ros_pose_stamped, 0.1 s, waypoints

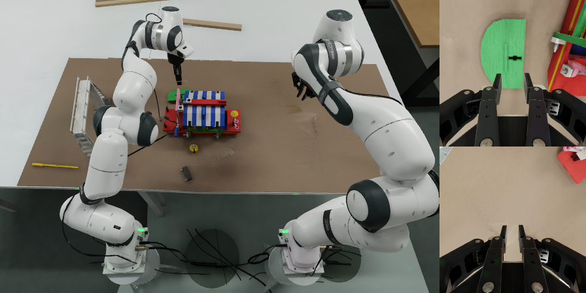R 452 -334 320, 0 0 -100, 71 71 0, 20. L 692 181 119, -19 0 -98, -97 -17 18, 32. Camera -189 -7 1126, 46 -1 -89, 0 -100 2
right_pose: {position: {x: 0.4520, y: -0.3345, z: 0.3196}, orientation: {x: -0.382, y: -0.924, z: -0.002, w: 0.001}}
right_gripper: {position: 0.0197}
left_pose: {position: {x: 0.6923, y: 0.1811, z: 0.1193}, orientation: {x: 0.760, y: -0.643, z: -0.074, w: 0.059}}
left_gripper: {position: 0.0323}

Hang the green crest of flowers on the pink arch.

right_pose: {position: {x: 0.4521, y: -0.3349, z: 0.3205}, orientation: {x: -0.377, y: -0.926, z: 0.001, w: 0.000}}
right_gripper: {position: 0.0195}
left_pose: {position: {x: 0.6960, y: 0.1810, z: 0.0782}, orientation: {x: 0.753, y: -0.651, z: -0.076, w: 0.061}}
left_gripper: {position: 0.0318}
